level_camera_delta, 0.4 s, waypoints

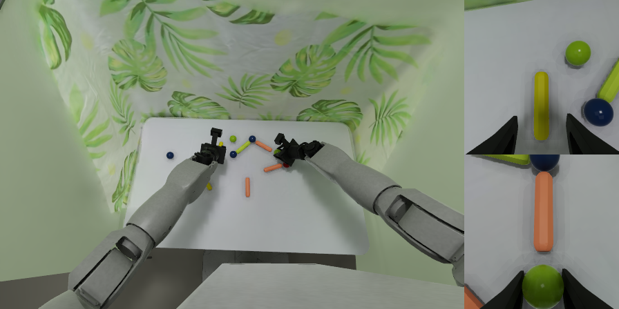R 197 963 413, -53 78 33, 53 0 85, 34. L -75 916 411, 15 79 60, 97 0 -24, 44. Base. Head 0 66. Camera 984, -1 92 39, 100 1 0

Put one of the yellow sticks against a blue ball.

R497502502500500500490 L502509499499499500501 B500500500
